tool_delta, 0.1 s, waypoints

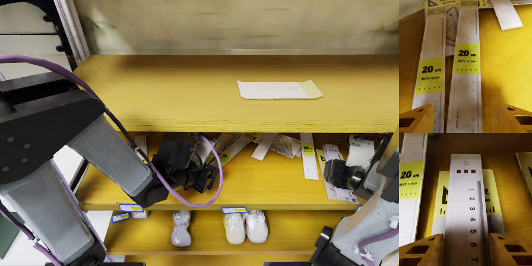R 379 497 421, 15 59 79, 98 4 -21, 34. L 19 489 427, 54 52 66, 77 1 -64, 49. Camera 526, -1 65 76, 100 1 0

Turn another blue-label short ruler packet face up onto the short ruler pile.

R508501510500503496490 L497500502500498500499
